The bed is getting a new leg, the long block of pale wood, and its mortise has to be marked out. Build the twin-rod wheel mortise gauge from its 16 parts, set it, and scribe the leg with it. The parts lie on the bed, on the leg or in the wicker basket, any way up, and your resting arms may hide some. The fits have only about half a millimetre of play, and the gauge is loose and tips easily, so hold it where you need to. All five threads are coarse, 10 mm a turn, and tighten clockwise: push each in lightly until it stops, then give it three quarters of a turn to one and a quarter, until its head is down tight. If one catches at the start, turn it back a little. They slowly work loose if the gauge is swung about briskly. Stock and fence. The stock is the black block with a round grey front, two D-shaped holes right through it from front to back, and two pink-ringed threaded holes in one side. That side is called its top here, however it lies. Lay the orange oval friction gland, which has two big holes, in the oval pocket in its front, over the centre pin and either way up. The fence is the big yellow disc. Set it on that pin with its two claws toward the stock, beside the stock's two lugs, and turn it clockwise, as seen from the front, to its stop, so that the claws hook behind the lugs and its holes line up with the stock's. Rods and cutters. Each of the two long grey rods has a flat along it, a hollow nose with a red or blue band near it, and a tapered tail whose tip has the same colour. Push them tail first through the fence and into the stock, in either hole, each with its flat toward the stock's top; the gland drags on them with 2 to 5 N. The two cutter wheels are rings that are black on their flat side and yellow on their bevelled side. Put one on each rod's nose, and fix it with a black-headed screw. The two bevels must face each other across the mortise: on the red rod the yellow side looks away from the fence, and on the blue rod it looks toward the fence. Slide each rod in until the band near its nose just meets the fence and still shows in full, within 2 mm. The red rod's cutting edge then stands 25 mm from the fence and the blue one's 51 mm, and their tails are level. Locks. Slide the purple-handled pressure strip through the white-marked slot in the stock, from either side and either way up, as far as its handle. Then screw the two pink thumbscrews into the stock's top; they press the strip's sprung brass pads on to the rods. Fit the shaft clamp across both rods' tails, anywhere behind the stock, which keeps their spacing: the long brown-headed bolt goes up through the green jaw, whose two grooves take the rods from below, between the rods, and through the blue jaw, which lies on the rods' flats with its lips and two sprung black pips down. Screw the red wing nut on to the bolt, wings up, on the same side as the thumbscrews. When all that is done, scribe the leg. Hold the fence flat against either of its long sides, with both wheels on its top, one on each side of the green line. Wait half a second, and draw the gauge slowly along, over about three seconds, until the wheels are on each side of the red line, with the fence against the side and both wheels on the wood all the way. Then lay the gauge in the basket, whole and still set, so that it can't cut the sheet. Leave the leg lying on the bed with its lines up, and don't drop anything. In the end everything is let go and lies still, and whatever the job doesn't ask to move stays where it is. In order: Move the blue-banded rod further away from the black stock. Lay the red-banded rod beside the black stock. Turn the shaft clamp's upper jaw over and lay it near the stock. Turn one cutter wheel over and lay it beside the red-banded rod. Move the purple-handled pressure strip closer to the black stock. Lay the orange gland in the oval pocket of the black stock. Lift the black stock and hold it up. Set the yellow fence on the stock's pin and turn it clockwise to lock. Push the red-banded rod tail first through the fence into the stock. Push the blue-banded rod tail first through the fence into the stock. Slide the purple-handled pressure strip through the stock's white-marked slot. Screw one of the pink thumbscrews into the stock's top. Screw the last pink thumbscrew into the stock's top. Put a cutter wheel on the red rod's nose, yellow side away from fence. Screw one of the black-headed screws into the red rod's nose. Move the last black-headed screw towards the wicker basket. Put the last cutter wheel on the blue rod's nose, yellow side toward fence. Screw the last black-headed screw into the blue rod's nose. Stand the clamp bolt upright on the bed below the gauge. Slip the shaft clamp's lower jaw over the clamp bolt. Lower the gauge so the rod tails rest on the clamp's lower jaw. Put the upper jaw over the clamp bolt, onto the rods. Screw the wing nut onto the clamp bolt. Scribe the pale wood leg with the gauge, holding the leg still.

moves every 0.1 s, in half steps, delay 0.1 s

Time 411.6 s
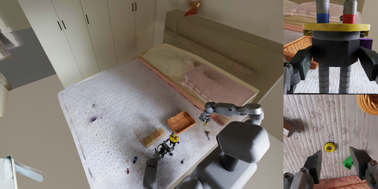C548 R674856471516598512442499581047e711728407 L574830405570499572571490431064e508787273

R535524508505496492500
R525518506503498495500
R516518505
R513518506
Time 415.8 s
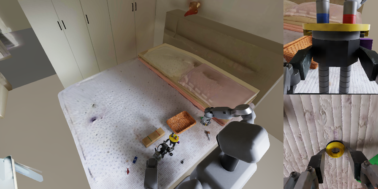C548 R685877476521597515440500580034e703737412 L574830405570498572571490431064e511789272

R500500500500500500482
R502500501500500500482
R502498501500500500482
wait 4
R499480502 L512512519500486504490
R499462502 L523524538499474509490
R492452502 L538522538501472506490
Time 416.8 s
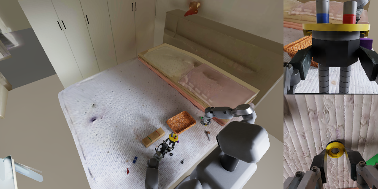C548 R686875475521597515440501580031e704735412 L574832408564501577577492436064e512791271

R485448502 L535520539503472507490
R461452494501486510490 L531524536503472507490
R441456489500472519490 L531522536504470505490e568542501
R457474489499482513490 L523516519503482502490e550530499
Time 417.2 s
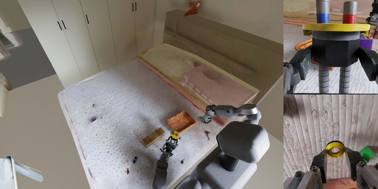C548 R681866474517597516434499575031e709731409 L580837417545502589589499455064e521797272

R456478491501486510490 L514514516503486499490
R439474485501478510490 L500518526504480505490
R429470481500478512490 L516516527505480503490
R427472480500478512490 L519516522503482502490
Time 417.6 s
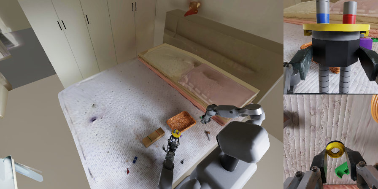C548 R672861471507598517424494565031e713728406 L583839423533500594594502467064e531803273

R430472479500478512490 L518520521503480502490
R428472478500478512490 L518520521505480503490
R453480489502486508490 L514516511502490501490
R453480484502486508490 L506512502
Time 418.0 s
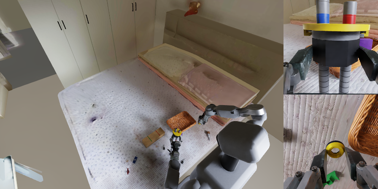C548 R659856467498599517416489553031e714727404 L587842427520497598598505480064e541807276

R444476476500480507490 L498506499
R428470471501476510490
R452478482501486506490
R456480479501486506490
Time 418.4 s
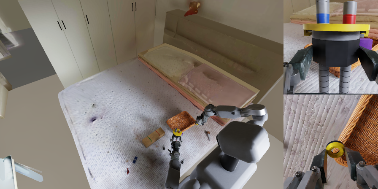C548 R649852462491598516411485542031e715726403 L587843427520498598598504480064e542807276

R446474473501480506490
R433470467500476507490
R453478480501486506490
R457478478501486506490e503508495
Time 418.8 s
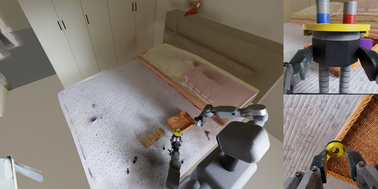C548 R640848457486598515407482531031e716726403 L587843427520498598598505480064e542807276

R447474469502480504490e502508497 Le489496507
R439472459501476506490 Le487496509
R458482469500484504490
R459478472501484503490
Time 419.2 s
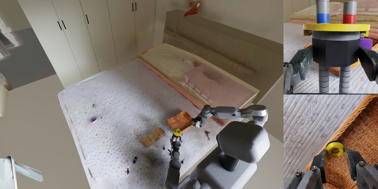C548 R630843451481597514404479518031e716727403 L587843427520498598598505480064e540806277

R450470466502478501490
R436464459503476502490
R455476474503484502490
R456474472502484501490
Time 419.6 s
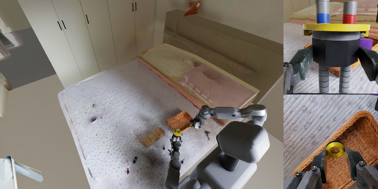C548 R622838444479597512402479504031e714727404 L587843427520498598598505480064e540806277

R452468467503478499490
R437460460503474502490
R458474473502484501490 Le490496508
R457472478503484499490 Le489496510
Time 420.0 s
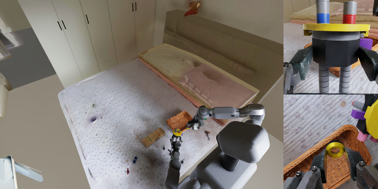C548 R614833438478597511403479491031e712727406 L587843427520498598598504481064e540806277

R449464472505478496490
R436458467504476498490
R456472477503484499490e478516517
R459478486504488498490e475518517
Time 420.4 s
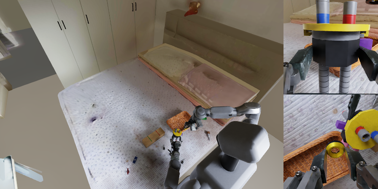C548 R605827433480597510404483478031e707728411 L587843427520498598598505480064e539806278

R461484483502490497490
R455484481501488498490
R464486489501490498490
R469486492503492499490
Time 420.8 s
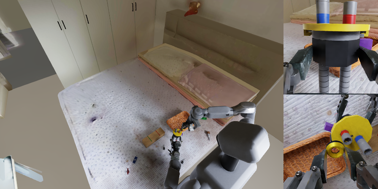C548 R599824430482598510406486470031e701731414 L587843427520498598598505480064e539806278

R481490497
R486500496
R489506495
R490510494
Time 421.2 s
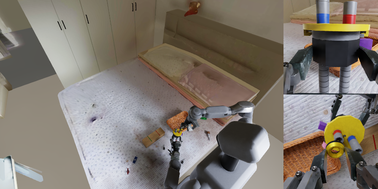C548 R595823430482598511406486468031e698731416 L587843427520498598598505480064e539806278

R492512495 Le490496508
R493512496 Le490496508
R492512495
R493510496
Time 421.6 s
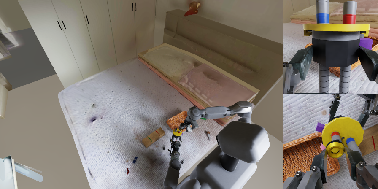C548 R594825429482598511406486467031e697732417 L587843427520498598598505480064e537805279

R497504498
hold
hold
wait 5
R497504498499500497490
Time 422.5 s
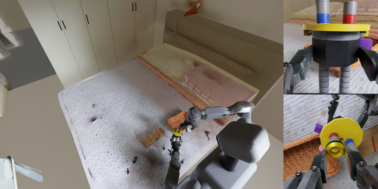C548 R594826429482598511406486468031e696732417 L587843427520498598598505480064e537805279

R497508498498500496490
R497508498495498497490
R501508498495498497490
R500506500
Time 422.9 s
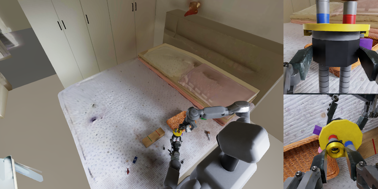C548 R593827428483598509406487467031e694733418 L587843427520498598598505480064e537805279

R500506500
R501504498
hold
hold
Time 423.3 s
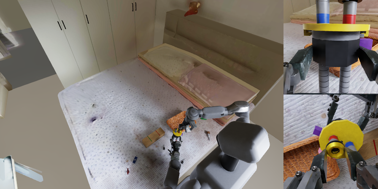C548 R593828428484598508406488467031e694733418 L587843427520498598598505480064e537805279

hold
R501502498
R501504498
R499504497
R498504499
R500504500
R500506500
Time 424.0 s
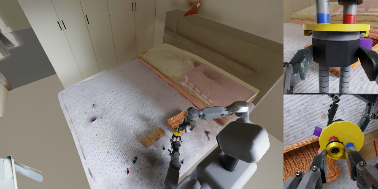C548 R593829428484598508406488467031e693734418 L587843427520498598598505480064e537805279

R500504500
hold
hold
hold
R500502500500500500514
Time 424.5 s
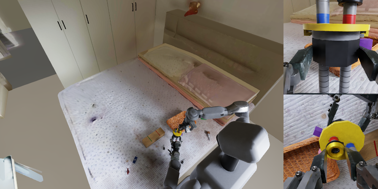C548 R593829428484598508406488467031e693734418 L587843427520498598598505480064e537805279

R500502500500500500512
R500500500501500498509
hold
hold
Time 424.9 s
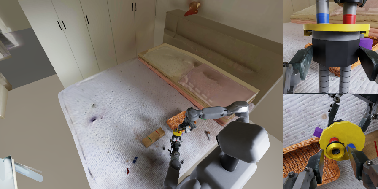C548 R593830428485598508406488467041e693734418 L587843427520498598598505480064e537805279

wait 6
R504480498
R508460495
R508450498
R507452500
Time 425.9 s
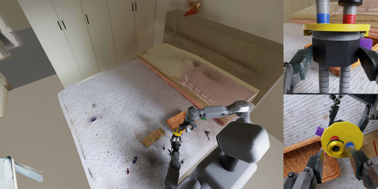C548 R594825427485599508406489467041e694732418 L587843427520498598598505480064e537805279

R505480503498508499491 L471500489
R503504507497516498491 L443500478501498498490
R504518505496520495493 L422504474
R504516500498512496500 L449502484
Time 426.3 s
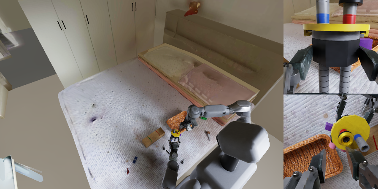C548 R595821428487599508404489475034e694731418 L580843424519497598598504481064e534804276

R491526492495512497500 L454498483498500499490
R481538485496518495500e458504518 L441496477
R475548480495518492500e448506522 L420502473e482488460
R484530488498510496500 L447502483e499496471
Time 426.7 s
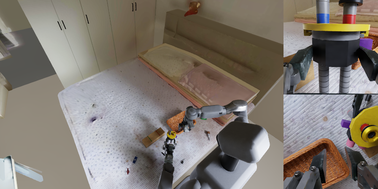C548 R593827427491599507401492487032e689733421 L569843420520498598598503480064e528801271

R478528486498508499500 L450500482
R469540478498512496500 L442500475501500498490
R461548468496512495500 L420504473
R476534478498506496500 L444504484e498494477
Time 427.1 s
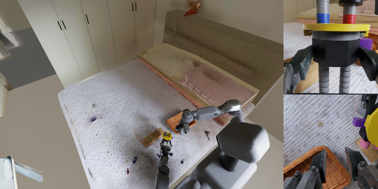C548 R587833423493600507400494495032e680735424 L559842416520497598598502480064e526799266

R476532478498506496500e456502510 L447504483e504496474
R466538476498510496500e443504511 L438504475
R459540472498510496500 L421506471
R474526481498506499500 L442506480
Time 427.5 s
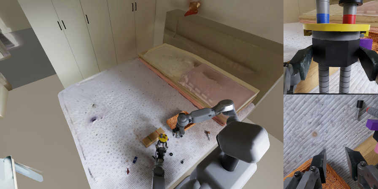C548 R580840419496600506400496502032e669738426 L548842412520496598598502480064e524797262

R474530477498504499500 L447502483e503496481
R467536474499508497500 L439502476e505498477
R458542466498508496500e431518501 L417506471
R472530477498506496500e452506501 L440506479
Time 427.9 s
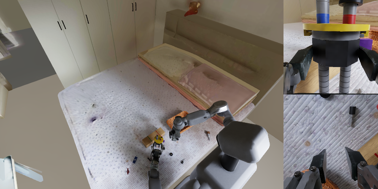C548 R573846414497600506400497507032e660742426 L538842408520496598598502480064e523796258

R473526483499504497500 L443506481
R463530476501508498500 L437500477e505498484
R456538465499508497500 L417504471e509500482
R472528473 L436504481
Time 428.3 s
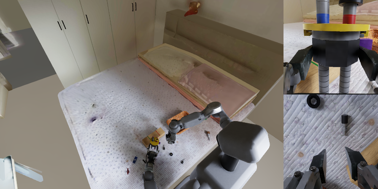C548 R566852409499600506401499512032e650745425 L527842403521496598598503479064e521794256

R477526481498504499500 L446506480499498502490
R476528482 L446504477
R474528477498504499500e462510493 L436504478500496504490e507502493
R481522481e467506493 L447502483e519508493
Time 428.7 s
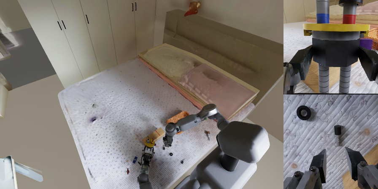C548 R560857405500600505401499515032e642749424 L517843399521497598598504480064e521793254

R485516490 L459504486
R490510494498502499500 L471506489
R494516494 L483502494
R498520496 L489500495e518510497
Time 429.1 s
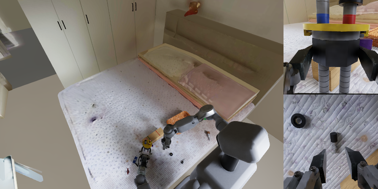C548 R558860403501600505401500516032e638750423 L512843397520497598598504481064e523794254

R498518496 L488500497e525514497
R498516496 L489500498
R498516496 L490502496
R500516496 L495502497
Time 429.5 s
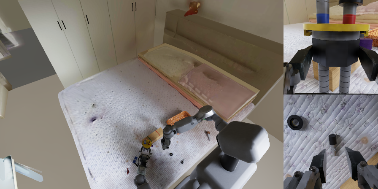C548 R557862403501600505401500517032e636751422 L511843397519496598598505481064e526796254

R500516496 Le523514501
R500512496 Le528516501
R499508497
R501506498
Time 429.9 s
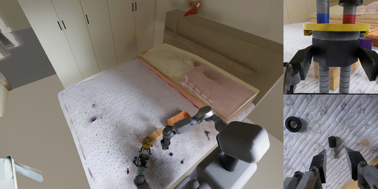C548 R556864403501600505401500517032e636752421 L510843397519497598598504481064e528797254

R501504498
R502504497
R502504497
hold
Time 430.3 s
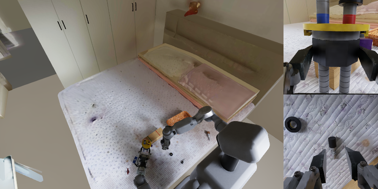C548 R556865402501600505401500517032e636752421 L510843397519497598598505481064e528797254

hold
hold
hold
R502518501
R503534502503500499500
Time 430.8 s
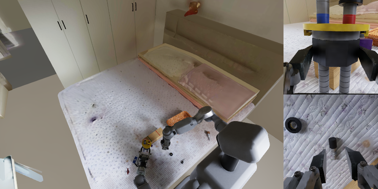C548 R556865402501600504401500516032e636753421 L510843397519497598598504481064e529797254

R507528500
R506524499
R501524503
R504526500
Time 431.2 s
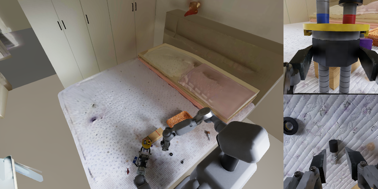C548 R557871403501600506401500516032e635755420 L510843397519497598598504481064e529797254

R503520499
R503516499
R502514501
R502516501
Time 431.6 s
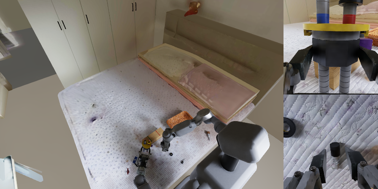C548 R557875403501600506401500516032e635757419 L510843397519497598598504481064e529797254

R500516500
R500514500
R500506500500500500467e505512496
R500502500500500500467e507510497
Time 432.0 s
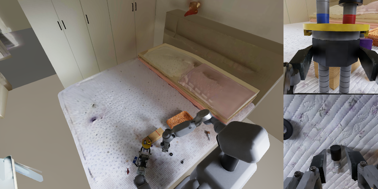C548 R558878403501600506401500516027e634759418 L510843397519497598598504481064e529797254

R499500497500502500478
R500500500500502500485
R502500501500500500485
R503500499500500500485
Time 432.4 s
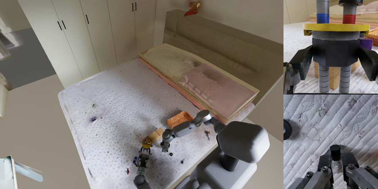C548 R557878403501600506401500516015e635760418 L510843397519497598598504481064e529797254

R501500498
R500500500
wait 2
R500480500
R500462500
R495450504
R494450506
R500466507506486506490
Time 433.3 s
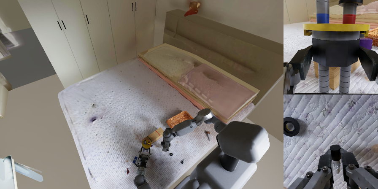C548 R558872402502600506401501516015e636757419 L510843397519497598598504481064e529797254

R502480508510470511490
R512492507510464511490
R514496509509464508490
R515498510507462507490
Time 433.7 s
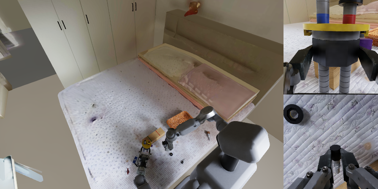C548 R559868404493599511400494496015e641753422 L510843397519497598598504481064e529797254

R514498509507462507490e532486509
R515498510508464505490e531486508
R515500507505464503490
R516500508503462502490
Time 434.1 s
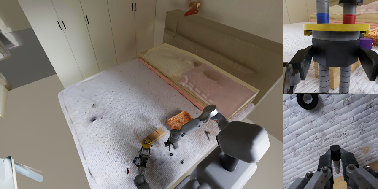C548 R561869406485598513406490468015e647750424 L510843397519497598598504481064e529797254

R515498514504462500490
R516498512504462498490
R514498511502462497490
R515498514502464494490
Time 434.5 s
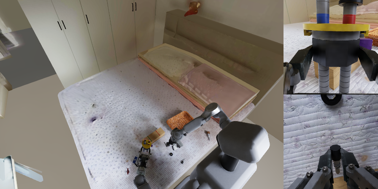C548 R564869407482598510419491442016e650745425 L510843397519497598598504481064e529797254

R515498517501464491490
R513498520500464488490
R513498520500466486490
R510502518499468483490e471484501
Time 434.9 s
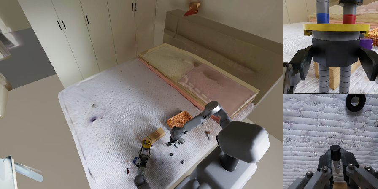C548 R568869408487599505437496422016e648741426 L510843397519497598598504481064e529797254

R510506518497468482490e459484498
R503516514499482490490
R498520515
R500520504
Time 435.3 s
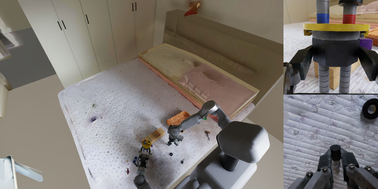C548 R570872410496600502451500413016e642739426 L510843397519497598598504481064e529797254

R502518501e479494499
R502516501e478488498
R500508507
R498508506
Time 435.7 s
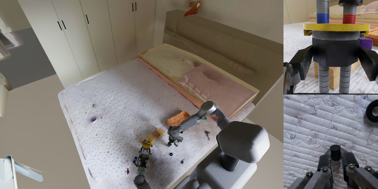C548 R570875410496600502451500413016e639739426 L510843397519497598598504481064e529797254

R497510505
R499512502e482494498
R499508502e484490499
R498500506
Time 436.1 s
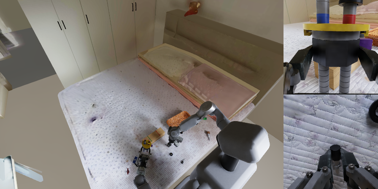C548 R570878410496600502451499413016e638739425 L510843397519497598598504481064e529797254

R497496505
R498496503
R498498503
hold
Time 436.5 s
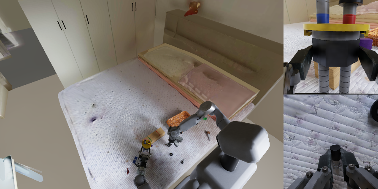C548 R570878411496600502451500413016e637738425 L510843397519497598598504481064e529797254

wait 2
R497498501500500500514
R497500501500500500512
R500500500500500500509
hold
